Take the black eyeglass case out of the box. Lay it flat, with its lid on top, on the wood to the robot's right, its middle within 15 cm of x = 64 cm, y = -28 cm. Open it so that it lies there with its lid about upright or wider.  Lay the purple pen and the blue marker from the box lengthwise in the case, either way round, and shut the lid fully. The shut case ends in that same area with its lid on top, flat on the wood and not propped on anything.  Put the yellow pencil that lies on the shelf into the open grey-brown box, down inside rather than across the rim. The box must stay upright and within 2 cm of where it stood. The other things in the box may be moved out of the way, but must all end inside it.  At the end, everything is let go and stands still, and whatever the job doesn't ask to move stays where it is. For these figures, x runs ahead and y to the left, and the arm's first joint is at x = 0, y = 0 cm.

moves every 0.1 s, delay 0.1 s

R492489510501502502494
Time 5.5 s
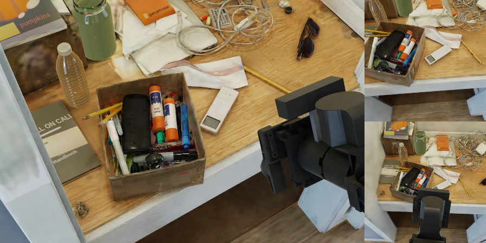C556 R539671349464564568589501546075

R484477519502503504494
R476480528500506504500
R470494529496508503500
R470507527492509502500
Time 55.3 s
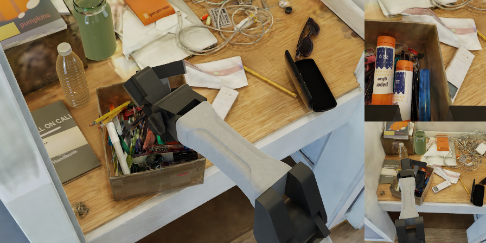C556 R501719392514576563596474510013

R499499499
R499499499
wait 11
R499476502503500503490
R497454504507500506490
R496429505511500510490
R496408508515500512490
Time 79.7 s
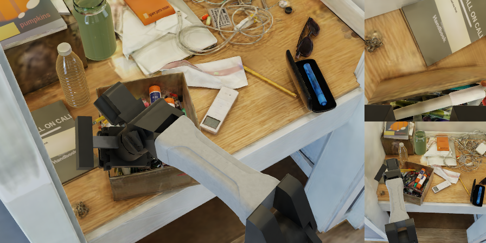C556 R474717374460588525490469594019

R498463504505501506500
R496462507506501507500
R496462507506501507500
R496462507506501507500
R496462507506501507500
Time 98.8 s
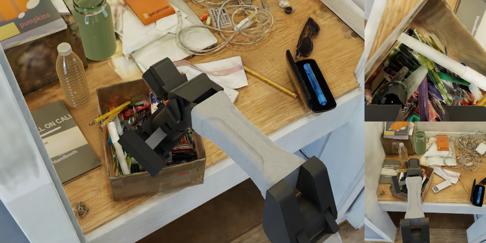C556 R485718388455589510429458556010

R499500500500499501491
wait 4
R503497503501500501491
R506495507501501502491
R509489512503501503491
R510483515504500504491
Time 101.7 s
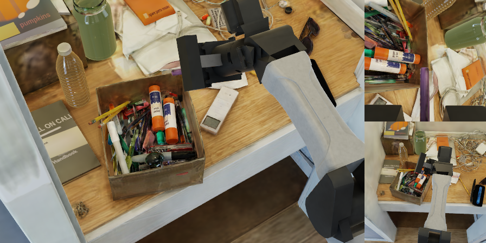C556 R514688413444571543490442581010

R536510516488524512491
R536514513487524512491
R535512514488524513491
R536508514489524513491
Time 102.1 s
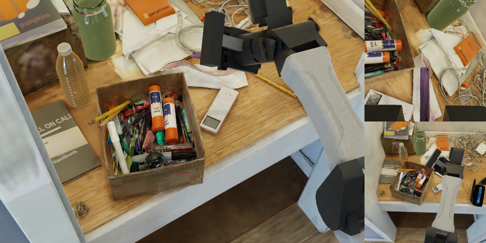C556 R524690419446568550516450585010

R537508512489524514491
R536508513489524514491
R536507510489524514491
R536508509489523515491
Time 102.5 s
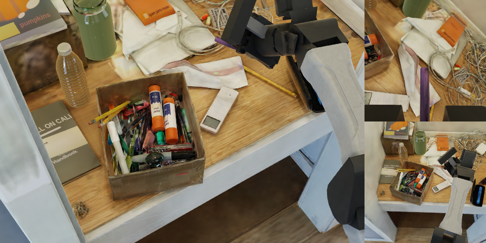C556 R534690423449566555538460583010

R535505510490523515491
R536507509490523515491
R535508508490523516491
R535506509491523516491
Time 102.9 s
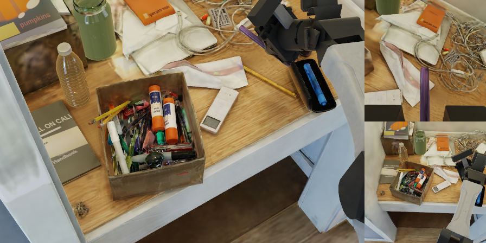C556 R544690427452563562560472575010

R535509505489522516491
R536509505489522517491
R535508507490522517491
R536507508491522517491
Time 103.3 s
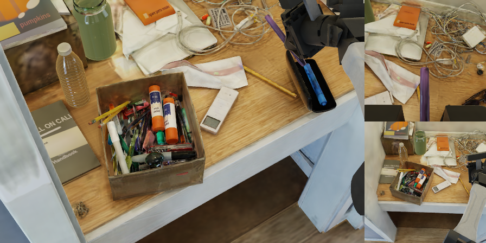C556 R555691430456560567578488561010

R535504508493522517491
R534501508494521517491
R530510504493518515491
R526523501490516513491
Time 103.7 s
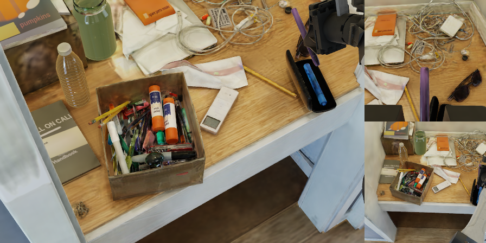C556 R566692433461557572589504545010

R519539498488511509491
R514548497487508506491
R510547497488505504491
R510548496489505503491
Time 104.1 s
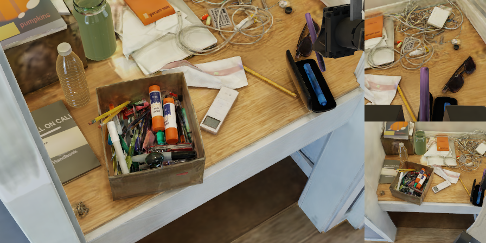C556 R571701434464560571593515535010

R511542495490504502491
R512536496492504501491
R511528497494504501491
R510526496494504501491
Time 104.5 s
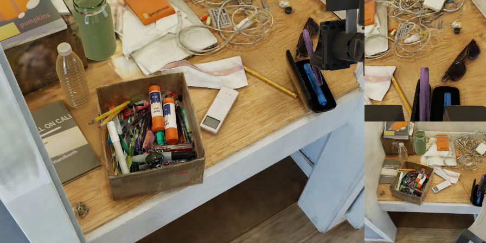C556 R572710434464564568593518532010

R510526496494503501491
R510525496494503501491
R510525496494503501491
R510524496494503500491
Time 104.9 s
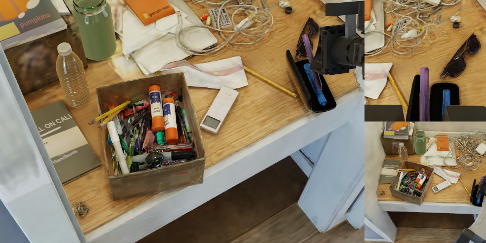C556 R573713433464565567593519532010

R510523496494503500491
R509522497495503500491
R509520497495503500491
R509516497496503500491
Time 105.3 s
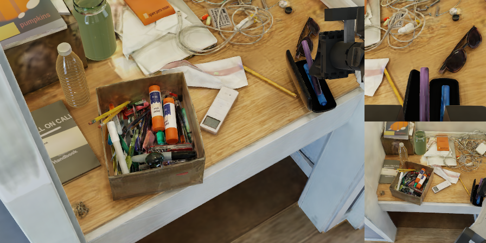C556 R573717433464567565593520531010

R509513497496503500491
R509512497497503500491
R509512497497503500491
R509512496496503500491
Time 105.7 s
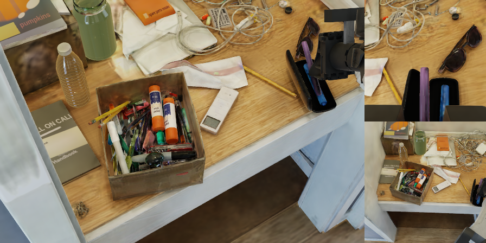C556 R574719433464567565593520531010

R509509496496503500491
R507507497497503500491
R505505499498502500491
R502503500
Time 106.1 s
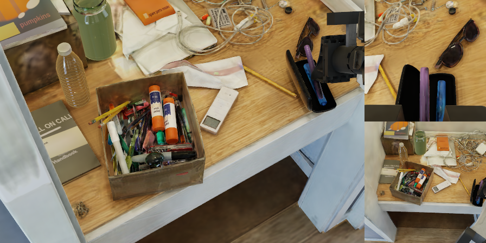C556 R575720432465568565593521529010

hold
R501498502
R501494503
R500491504
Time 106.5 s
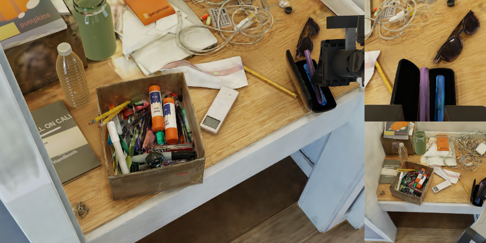C556 R576723432465570563594522528010

R500493503
R500496501
R499498500
hold
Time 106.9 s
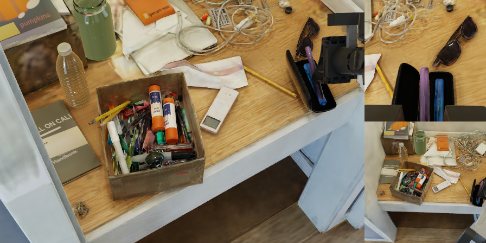C556 R576721432466569564594521528010

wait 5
R499503500
R498507501499501500491
R497513501
R498517501
R499519500
R498525496495501501491
R498527494494500501491
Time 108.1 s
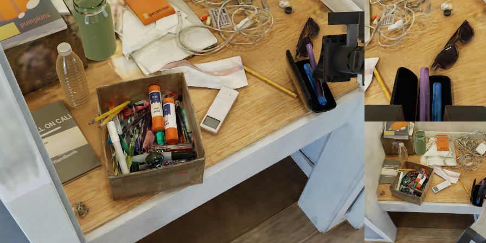C556 R576721434467567566594520527010

R498527495495500501491
R498525494495500500491
R497523493495500500491
R497524493494500501491
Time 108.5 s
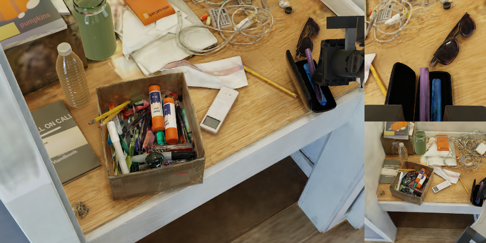C556 R576724434467569565594521526010

R496524492494500501491
R496523493495500501491
R496519494496500501491
R497518494496499500491
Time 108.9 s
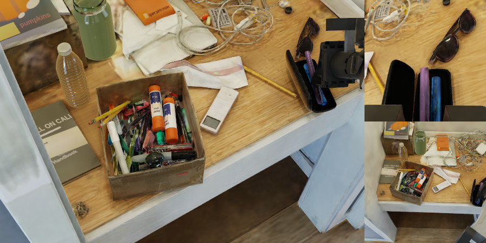C556 R576726433467570564594522525010

R497517495496499500491
R497516495497499500491
R497515496497499500491
R497511496
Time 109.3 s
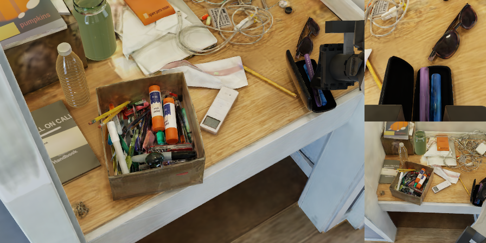C556 R576729432467571562594522525010

R497506498
R497504498
R498504499
R498504498
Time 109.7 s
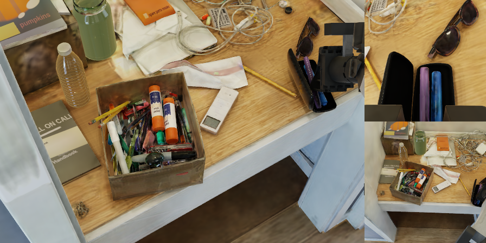C556 R576729432467571562594522525010

R498504499
R498504499
R498504499
R498504499
R499503499
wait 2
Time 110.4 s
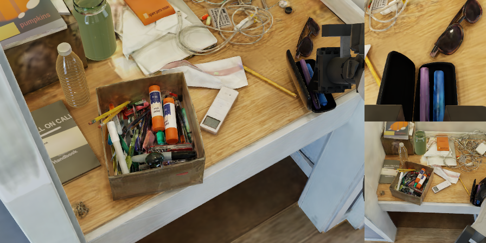C556 R575730432466571561594523525010

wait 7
R501500500500500500514
R501500500500500500511
R501498500500500500510
R502494501
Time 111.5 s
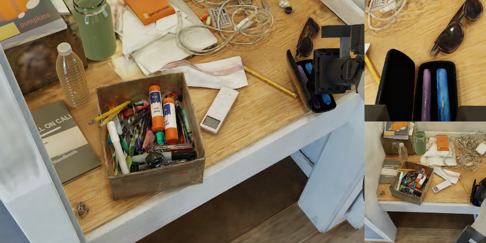C556 R575731431466572561594523526017

R502468505506501499500
R503442509510501499500
R503419509513501499500
R503420509514501499500
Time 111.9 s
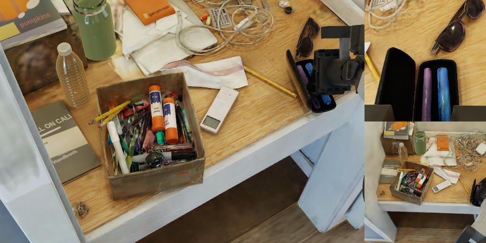C556 R575731430466573560594524525020

R503421515516501498500
R503429514515501498500
R503417513516501498500
R503424512515501498500
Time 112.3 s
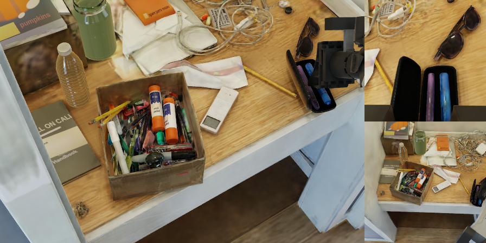C556 R575724431466571562594523526020

R503425513515501498500
R499421510516501495500
R499426509515501496500
R495421506516501493500
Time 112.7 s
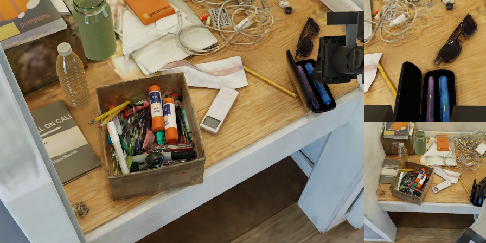C556 R575719431467570564594520526020

R487429507518502489509
R482438510519503484509
R477448508519504481500
R478455506519506479500
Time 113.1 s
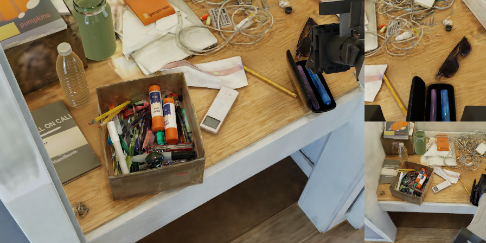C556 R571710433475565572596507527029

R486466503515507482500
R495472502512507485500
R505482503509506491500
R510485504506505494500
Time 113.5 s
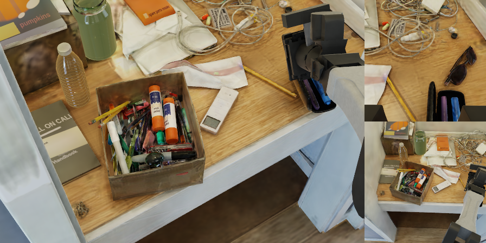C556 R563715433487562577596488526028

R509484505505504497500
R505479507506502499500
R504485507505502499500
R503491506504501499500
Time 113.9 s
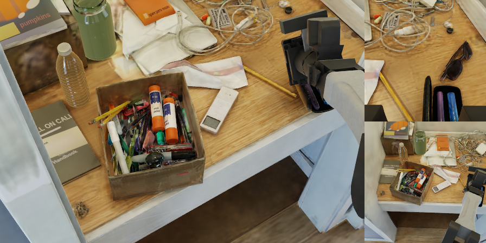C556 R564716433491563577596485524028

R503496505503501500500
R502499505
R502501504
R502501504
